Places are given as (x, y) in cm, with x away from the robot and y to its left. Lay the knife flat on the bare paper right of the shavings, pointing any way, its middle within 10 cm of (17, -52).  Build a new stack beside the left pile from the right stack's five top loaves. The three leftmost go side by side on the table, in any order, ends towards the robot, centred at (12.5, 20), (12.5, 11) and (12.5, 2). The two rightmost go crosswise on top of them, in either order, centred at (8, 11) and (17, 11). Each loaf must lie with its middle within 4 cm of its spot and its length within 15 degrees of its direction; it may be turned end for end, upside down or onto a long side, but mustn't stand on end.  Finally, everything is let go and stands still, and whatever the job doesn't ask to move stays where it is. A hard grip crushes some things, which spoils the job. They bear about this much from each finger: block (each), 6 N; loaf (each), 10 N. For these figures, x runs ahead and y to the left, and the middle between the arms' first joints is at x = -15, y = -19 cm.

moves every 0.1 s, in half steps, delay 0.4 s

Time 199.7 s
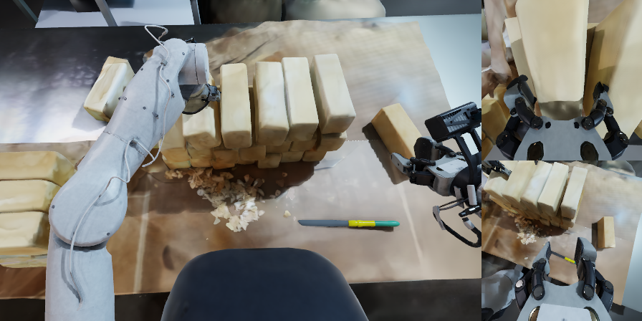C567 R580620309470563572592499539048e613588186 L470665369497594534600500508114e440610276

L500500500498500500495
L500500500498500500495
L500500500500500500495
L498500500500500502495
L498500500500500500495
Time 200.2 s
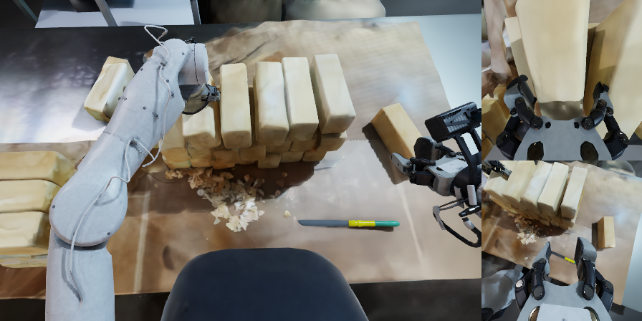C567 R580620309470563572592499539048e613588186 L470665369497594534600500508113e440610276

L498500500500500500495
L500500500500500500495
L500498500500500500495
L500500500500500500495
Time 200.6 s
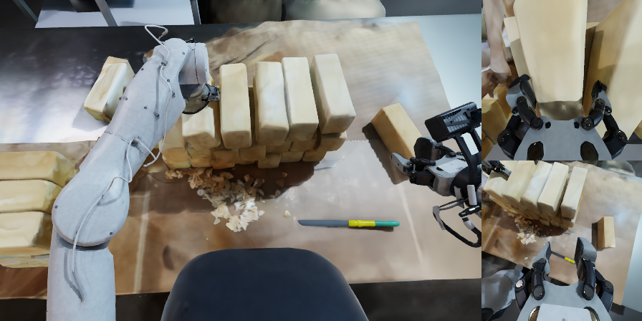C567 R580620309470563572592499539048e613588186 L470665369497594534600500508107e440610276

L500500500500500500507
hold
hold
hold
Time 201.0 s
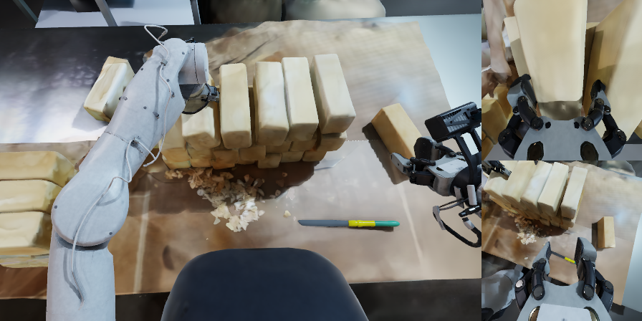C567 R580620309470563572592499539048e613588186 L470665369497594534600500508105e440610276

L502500490
L503498482
L504498476
L507500475
L507500483
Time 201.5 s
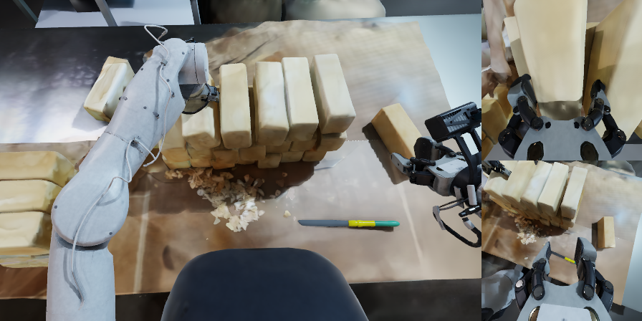C567 R580620309470563572592499539048e613588186 L470665368497594534600500508105e439609275

L507500493
L507500497
L504500499
L504500499
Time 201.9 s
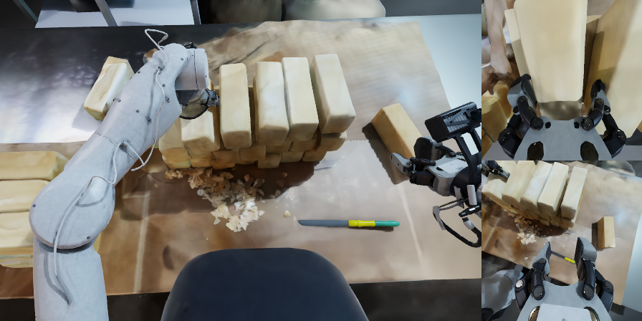C567 R580620309470563572592499539048e613588186 L470665365496594534600501508105e434607275

L504500499
L504500499
L504500499
hold
L502500498500500500514
L502500498500500500510
L500500500500500500505
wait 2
